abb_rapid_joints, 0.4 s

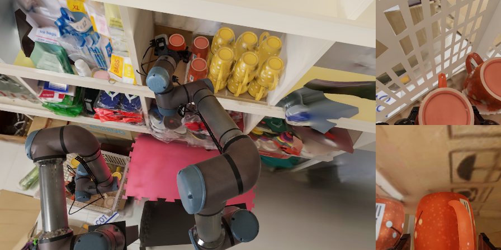R joints 103 -66 94 -174 -119 19, 749 -112 55, 82 -32 -48, 37 93 1, 87. L joints 93 -8 121 -188 -66 58, 290 538 -667, -25 39 -89, 84 54 0, 66. Camera 71 -15 937, 33 -10 -94, -14 -99 6
T_ROB_R: MoveAbsJ [102.5,-66.1,93.8,-173.9,-119.3,19.4], vmax, fine, tool0;
T_ROB_R: g_MoveTo 86.9;
T_ROB_L: MoveAbsJ [93.1,-8.5,121.2,-188.2,-65.6,57.9], vmax, fine, tool0;
T_ROB_L: g_MoveTo 66.1;

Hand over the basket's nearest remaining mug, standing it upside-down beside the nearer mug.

T_ROB_R: MoveAbsJ [104.5,-71.8,96.6,-170.4,-121.0,20.7], vmax, fine, tool0;
T_ROB_R: g_MoveTo 87.4;
T_ROB_L: MoveAbsJ [93.0,-17.1,127.4,-185.7,-65.6,58.1], vmax, fine, tool0;
T_ROB_L: g_MoveTo 26.0;
